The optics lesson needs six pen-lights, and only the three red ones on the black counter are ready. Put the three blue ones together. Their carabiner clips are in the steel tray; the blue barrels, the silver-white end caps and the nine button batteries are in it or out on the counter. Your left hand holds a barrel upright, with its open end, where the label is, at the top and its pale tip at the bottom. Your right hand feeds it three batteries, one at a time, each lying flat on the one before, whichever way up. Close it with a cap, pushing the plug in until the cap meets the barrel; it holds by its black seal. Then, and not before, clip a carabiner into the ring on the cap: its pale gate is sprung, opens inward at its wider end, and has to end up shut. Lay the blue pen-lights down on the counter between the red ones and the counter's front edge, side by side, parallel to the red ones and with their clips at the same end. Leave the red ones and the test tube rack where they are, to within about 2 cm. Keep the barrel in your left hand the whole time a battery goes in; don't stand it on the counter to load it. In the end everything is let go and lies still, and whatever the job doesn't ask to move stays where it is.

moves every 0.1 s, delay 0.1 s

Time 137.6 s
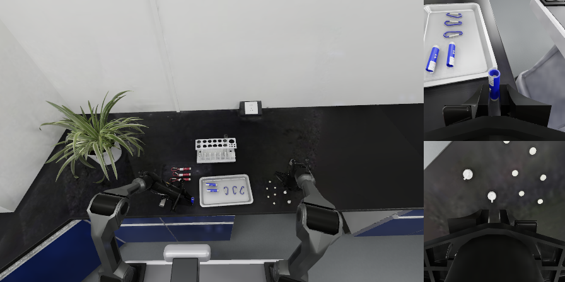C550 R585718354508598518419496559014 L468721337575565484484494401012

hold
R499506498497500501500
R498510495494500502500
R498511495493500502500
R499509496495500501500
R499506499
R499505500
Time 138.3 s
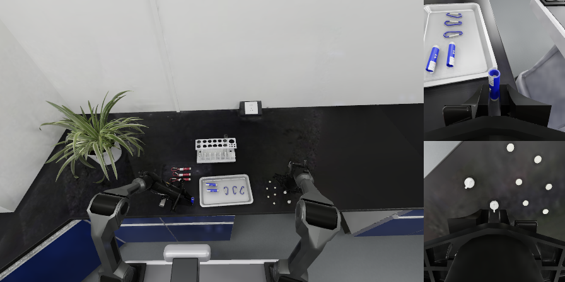C550 R584723352507599512419498559014 L468721337575565484484494401012

R499506501
R499508500
R499508499499501501500
R499505498
R499501499
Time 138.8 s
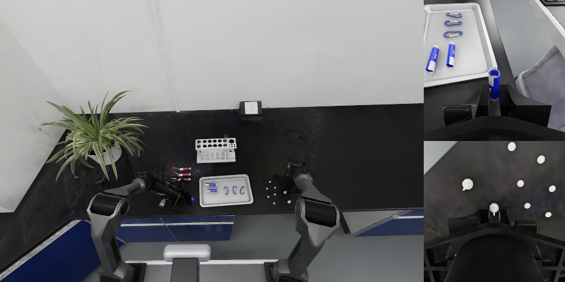C550 R584726352507599512419499558014 L468721337575565484484494401012

hold
hold
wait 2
R499500499499501500486
R499500499499501500486
hold
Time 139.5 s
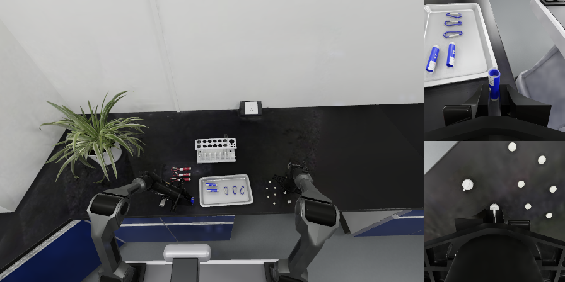C550 R584726352507599512419499559002 L468721337575565484484494401012

hold
hold
hold
hold
hold
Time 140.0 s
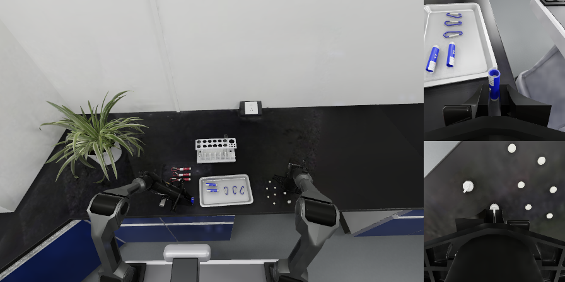C550 R584726352507599511420499559002 L468721337575565484484494401012

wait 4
R498489502503499499499
R497478504506498499499
R485472509508493499499
R474471514508489499499
R474478512506489500499
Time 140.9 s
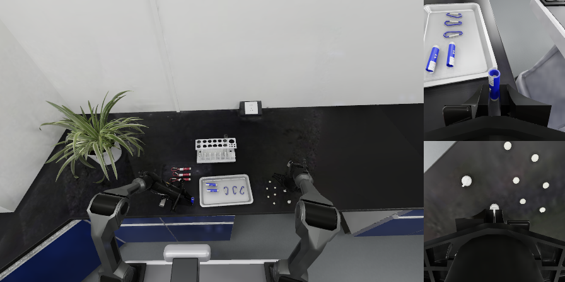C550 R582721354508599515417498556002 L468721337575565484484494401012

R470482513504488501499
R465483515504487501499
R463483515504486501499
R459484515504485502499
R458484513504485502499
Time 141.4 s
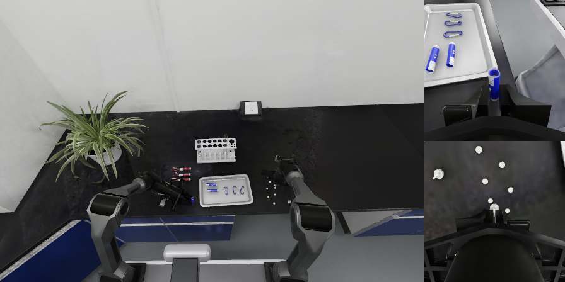C550 R570716359505598519409496540002 L468721337575565484484494401012

R459485512504485502499
R457487510504485502499
R456487509503484503499
R457488508503485503499
R456489507503485503499
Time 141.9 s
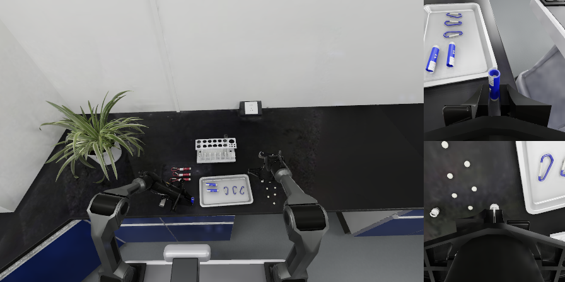C550 R555712362499597522403494522002 L468721337575565484484494401012

R454491505502485502499
R455492503502485502499
R455492501502485503499
R454492500502484503499
R455492499502485503499
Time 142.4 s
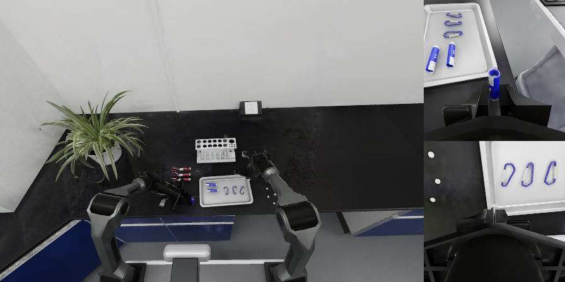C550 R536710364493597522400493499002 L468721337575565484484494401012

R454491497501485503499
R453491495501485504499
R454491494502485504499
R454491492502485504499
R454491490502484504499
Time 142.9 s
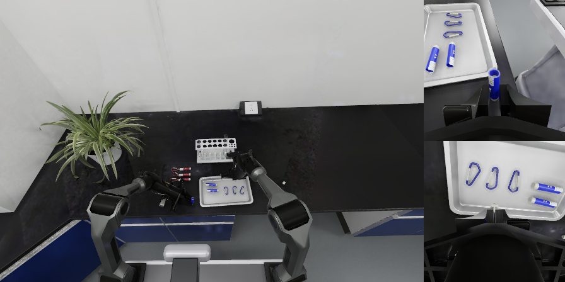C550 R519708362486597520403491478002 L468721337575565484484494401012

R455490490501485504499
R455490488501485504499
R454490485501485504499
R455490484501485504499
R455490483501485504499
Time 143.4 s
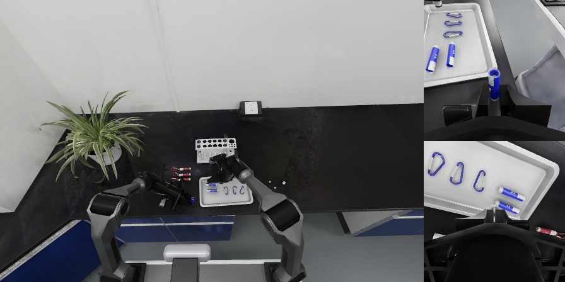C550 R504707358481597517409490459002 L468721337575565484484494401012

R456490481501485505499
R458489481501485505499
R458490479501485505499
R459490479501486505499
R465490481501488505499
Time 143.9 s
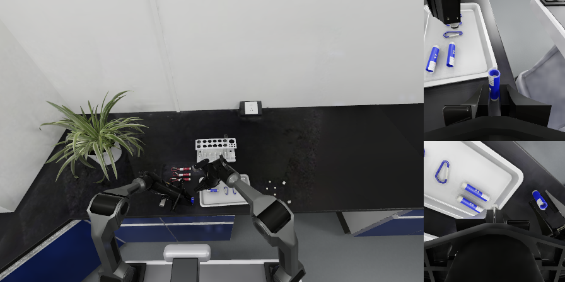C550 R488706350477596512420488441002 L468721337575565484484494401012

R470490483501490505499
R473490485501491504499
R477491487500493504499
R480491489500494504499
R485491492500496505499
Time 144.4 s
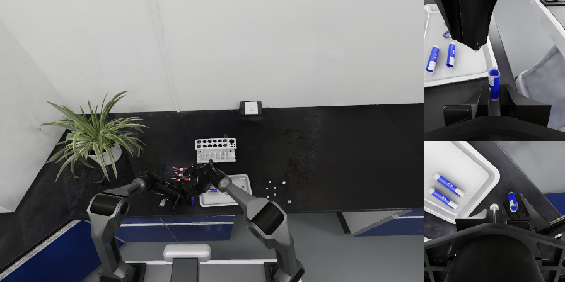C550 R477706344474596508430488430002 L468721337575565484484494401012

R486492494500497505499
R486493495500497504499
R485493495500497504499
R486493494500497504499
R486493494500497504499
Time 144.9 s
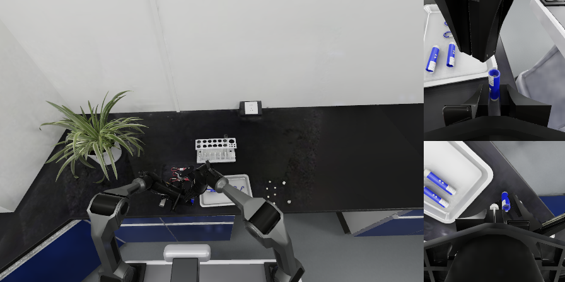C550 R474707342474596507433487427002 L468721337575565484484494401012

R487493495500497504499
R489491496501498505499
R492490497501499505499
R493490498501499505499
R493490498501499505499
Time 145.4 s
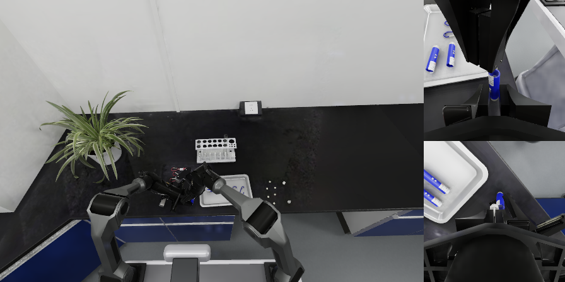C550 R471707341474596506435487425002 L468721337575565484484494401012

R493490498501500505499
R495491498501500504499
R497492499
R498495499
R499498499
